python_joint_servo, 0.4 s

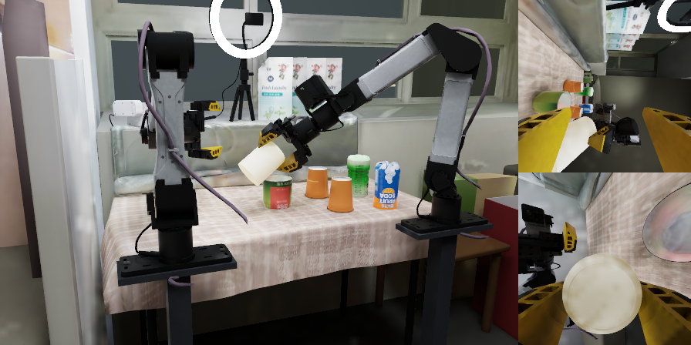R joints 48 84 49 -2 -13 67, 251 26 157, 35 73 -59, -5 -61 -79, 70. L joints -4 91 34 54 62 -91, 351 141 217, 42 -91 -3, 5 -1 100, 93. Camera -745 411 353, 92 -33 -22, -33 -94 0
right.servo_j([0.832, 1.471, 0.854, -0.033, -0.229, 1.173])
right.gripper.move(0.070)
left.servo_j([-0.063, 1.588, 0.598, 0.941, 1.077, -1.581])
left.gripper.move(0.093)

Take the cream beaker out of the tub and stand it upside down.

right.servo_j([1.016, 1.588, 1.122, -0.424, 0.094, 1.116])
right.gripper.move(0.067)
left.servo_j([-0.058, 1.556, 0.598, 0.940, 1.082, -1.585])
left.gripper.move(0.094)
